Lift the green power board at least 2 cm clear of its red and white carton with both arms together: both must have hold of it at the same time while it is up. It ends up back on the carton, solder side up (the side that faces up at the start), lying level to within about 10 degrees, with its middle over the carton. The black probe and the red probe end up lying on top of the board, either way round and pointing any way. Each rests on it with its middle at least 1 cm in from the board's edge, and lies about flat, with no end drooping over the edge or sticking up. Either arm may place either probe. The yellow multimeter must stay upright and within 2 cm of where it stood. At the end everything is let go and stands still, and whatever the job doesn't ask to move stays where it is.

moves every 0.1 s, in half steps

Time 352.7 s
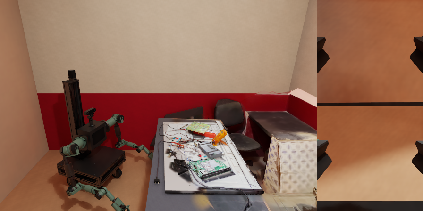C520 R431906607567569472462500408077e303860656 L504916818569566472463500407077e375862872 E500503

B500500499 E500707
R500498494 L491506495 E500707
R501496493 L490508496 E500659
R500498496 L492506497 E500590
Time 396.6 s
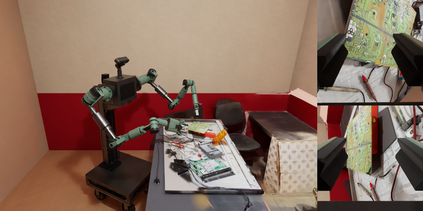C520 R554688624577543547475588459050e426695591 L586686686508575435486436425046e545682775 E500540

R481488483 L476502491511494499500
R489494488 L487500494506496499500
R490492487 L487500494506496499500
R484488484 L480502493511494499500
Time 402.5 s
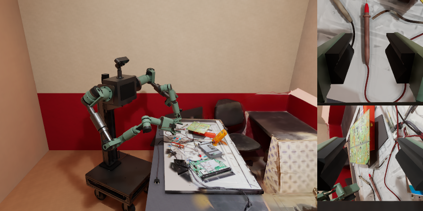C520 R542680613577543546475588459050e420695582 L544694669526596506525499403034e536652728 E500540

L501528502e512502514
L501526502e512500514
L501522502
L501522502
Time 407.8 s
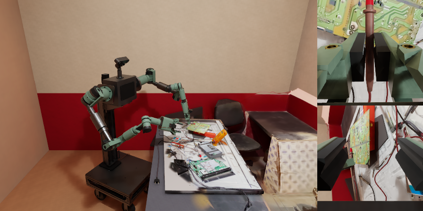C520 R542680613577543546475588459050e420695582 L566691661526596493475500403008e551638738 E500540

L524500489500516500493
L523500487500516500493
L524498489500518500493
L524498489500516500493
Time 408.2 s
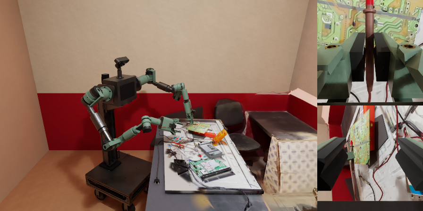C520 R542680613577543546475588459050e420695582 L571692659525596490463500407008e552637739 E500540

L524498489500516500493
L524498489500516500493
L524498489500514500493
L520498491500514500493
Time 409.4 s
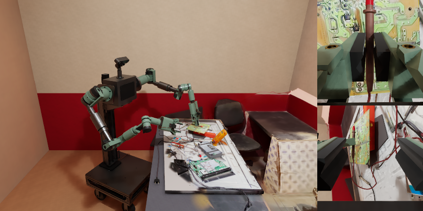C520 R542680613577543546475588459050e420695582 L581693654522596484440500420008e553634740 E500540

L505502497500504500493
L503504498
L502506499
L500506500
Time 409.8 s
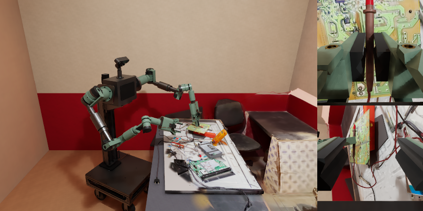C520 R542680613577543546475588459050e420695582 L582694653522596483439500420008e553634740 E500540

L500506500
L499508498
L499506498
L500506500
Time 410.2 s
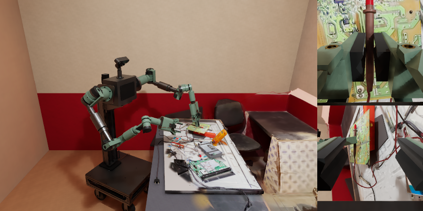C520 R542680613577543546475588459050e420695582 L582694653522596483439500420008e553635740 E500540

L500506500
L500508500
L500508500
L500506500
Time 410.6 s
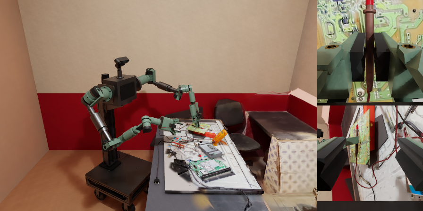C520 R542680613577543546475588459050e420695582 L582696653522596483440500420008e553636740 E500540

hold
hold
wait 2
L500500500500502500519
L500500500500502500519
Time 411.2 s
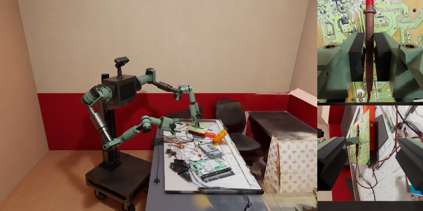C520 R542680613577543546475588459050e420695582 L582696653522596483439500421016e553636741 E500540

L500500500500500500517
hold
hold
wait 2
L500478500
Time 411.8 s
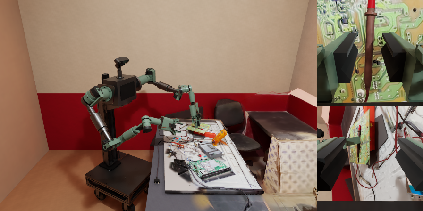C520 R542680613577543546475588459050e420695582 L582697653522596483439500421026e553636741 E500540

L500458500
L493458511500486500500
L484458521500472500500
L483476523500472500500
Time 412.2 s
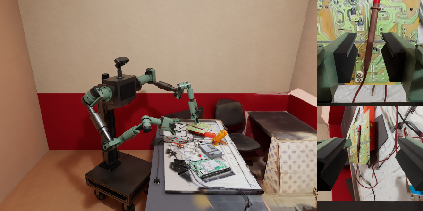C520 R542680613577543546475588459050e420695582 L579689656523596486450499413026e553633740 E500540

L485494522500472500500
L488500516502478499500
L487500517502480499500
L484500521500474500500
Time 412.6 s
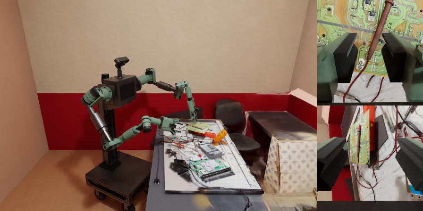C520 R542680613577543546475588459050e420695582 L577688660526596491468500405026e553633740 E500540

L488500516500478500500
L487500517500478500500
L484502521500474500500
L487502517500480500500
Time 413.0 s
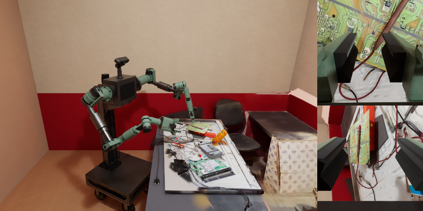C520 R542680613577543546475588459050e420695582 L574688664527596495486499401026e552635739 E500540

L487500517500478500500e492516493
L485500522500472500500e488518491
L487502517500480500500
L487502517501480502505
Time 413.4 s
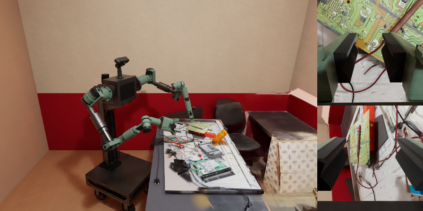C520 R542680613577543546475588459050e420695582 L571688668527596500504499400026e551638738 E500540

L484502521501472502505
L486500515500478500500
L487500517500480500500
L484500521500474500500
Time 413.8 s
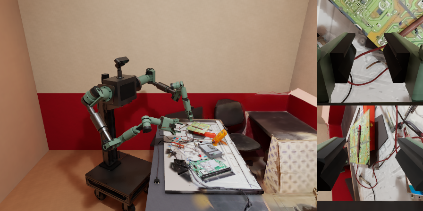C520 R542680613577543546475588459050e420695582 L568689672526596505524499403029e549640737 E500540

L488500516500478500500
L487502517500478500500
L486500520500474500500
L487500517500480500500
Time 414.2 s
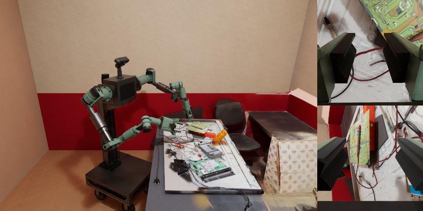C520 R542680613577543546475588459050e420695582 L565689676525596510541498409029e548642736 E500540

L488500516500482500500
L488502516500480500500
L489502513500482500500
L490500510501486502500
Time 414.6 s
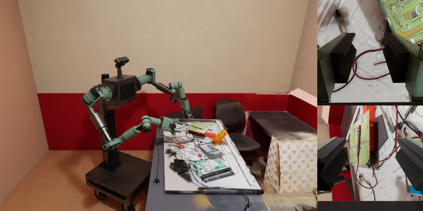C520 R542680613577543546475588459050e420695582 L563689679523596513554498416029e547643736 E500540

L490500510501486502500
L492500509500486500500
L493500508500488500500
L493500508500490500500
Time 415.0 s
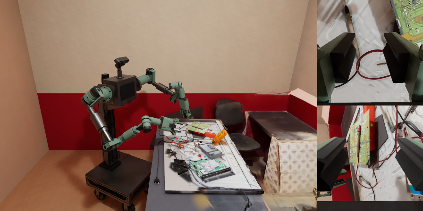C520 R542680613577543546475588459050e420695582 L561689681521596515562499422029e547644736 E500540

L493500508500490500500
L495500507500490500500
L496498505500494500500
L496500505500494500505
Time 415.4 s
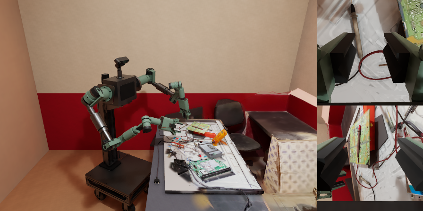C520 R542680613577543546475588459050e420695582 L560689683520596517567499426030e546645736 E500540

L496500505500492500505
L497500506500492500500
L495500507500492500500
L494500506500494500500
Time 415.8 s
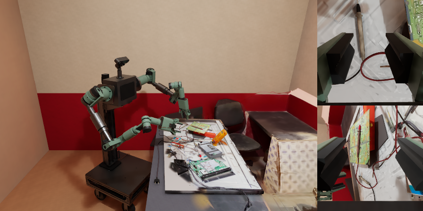C520 R542680613577543546475588459050e420695582 L559690684519597518571499430033e546646736 E500540

L496498505500494500500
L497498506500492500500
L494500506500492500500
L494500506500492500500
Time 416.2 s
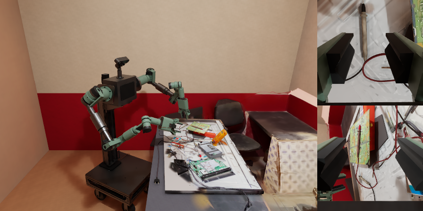C520 R542680613577543546475588459050e420695582 L558690685518597519575498434033e546647736 E500540

L498500504
hold
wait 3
L498510501
L498522504
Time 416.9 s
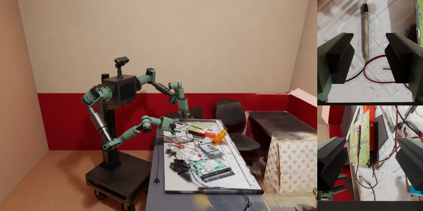C520 R542680613577543546475588459050e420695582 L558691686518596519576499435033e545648736 E500540

L496526505
L498526504
L499526505
L499526505
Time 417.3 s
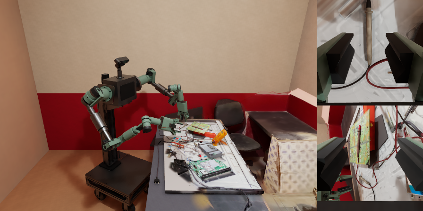C520 R542680613577543546475588459050e420695582 L557697687518597519576499435033e545652738 E500540

L498524504500502500500
L499522503
L499512503
L502510503
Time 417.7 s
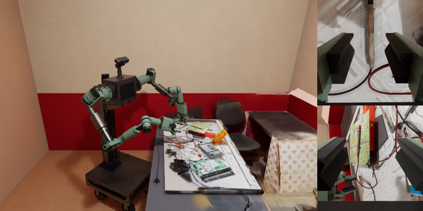C520 R542680613577543546475588459050e420695582 L556701687518597519576499435033e544655739 E500540

L504514502
L502516503
L502514503
L504512502
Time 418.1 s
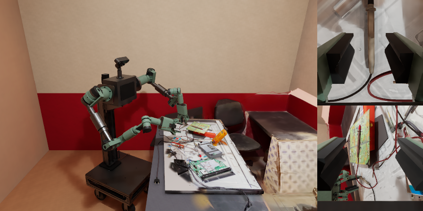C520 R542680613577543546475588459050e420695582 L557704688518597519576498435033e544657740 E500540

L502510503
L502510503e493512500
L501506502e492510498
L501506502
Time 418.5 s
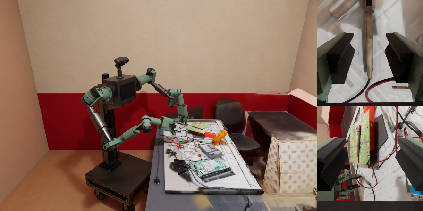C520 R542680613577543546475588459050e420695582 L558706688519596519576498435033e544659741 E500540

L501508502
L501508502
L501506502
L501506502
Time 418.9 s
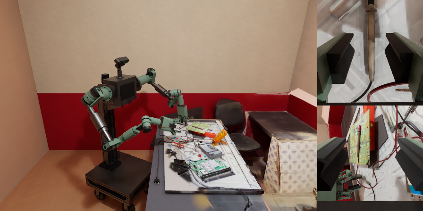C520 R542680613577543546475588459050e420695582 L558707689518597519576498435033e544660742 E500540

L501506502
L503506501
L503506501
L501506502
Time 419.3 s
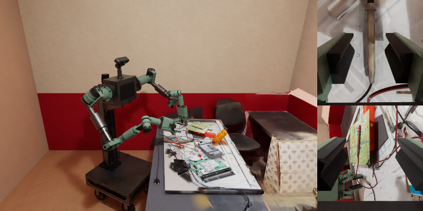C520 R542680613577543546475588459050e420695582 L558709689518597519576498435033e543661742 E500540

L501504502
L501504502
L501506502
L500506500
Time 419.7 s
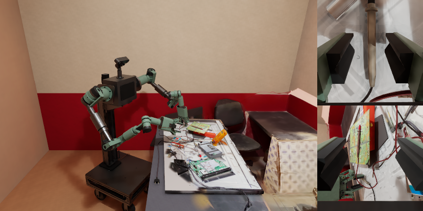C520 R542680613577543546475588459050e420695582 L558710689518597519576498435033e543661743 E500540

L500502500500500500468
L500500500500500500468
L500500500500500500480
L500500500500500500493
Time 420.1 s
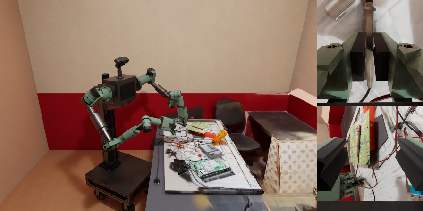C520 R542680613577543546475588459050e420695582 L558710689518597519576498435008e543661743 E500540

L500498500500500500493
L500498500500500500493
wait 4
L512478514
L524456526
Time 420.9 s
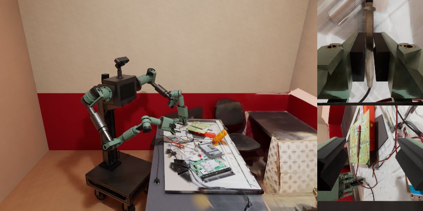C520 R542680613577543546475588459050e420695582 L560708691518597519576499435008e545660743 E500540

L529428518500512500493
L530406504500522500493
L531428487500528500493
L531458473500534500493
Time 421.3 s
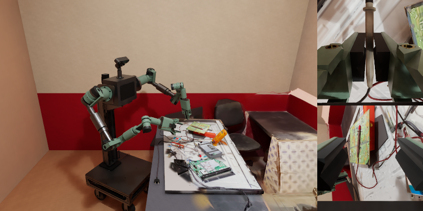C520 R542680613577543546475588459050e420695582 L565693691521596516565499424008e550651743 E500540

L525480474499528498493
L520492479499522498493
L520496479500522500493
L511496487500512500493
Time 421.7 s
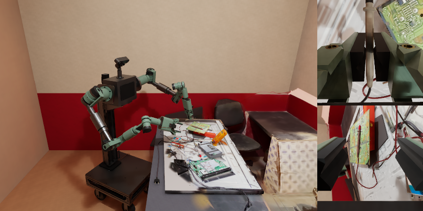C520 R542680613577543546475588459050e420695582 L570692686524596512547499412008e552647743 E500540

L511498487500512500493e498498497
L517500481500520500493
L519498480499522498493
L509498488500514500493
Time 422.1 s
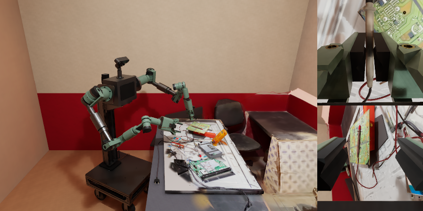C520 R542680613577543546475588459050e420695582 L573692683525596509535499406008e552646743 E500540

L512498489500512500493
L517498481500520500493
L518498478500522500493
L511498487500512500493
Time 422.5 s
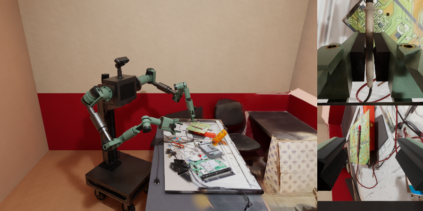C520 R542680613577543546475588459050e420695582 L576691679526596505522500402008e553644743 E500540

L512500489500512500493
L517500481500520500493
L518498478499522498493
L509498488499512498493
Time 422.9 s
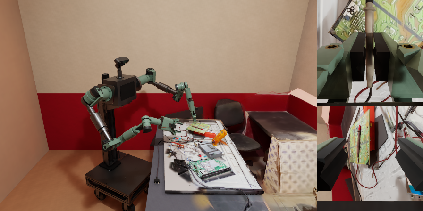C520 R542680613577543546475588459050e420695582 L579692676527596502509500400008e553642744 E500540

L510498490500512500493
L517498481500520500493
L519498477500522500493
L512500489500514500493
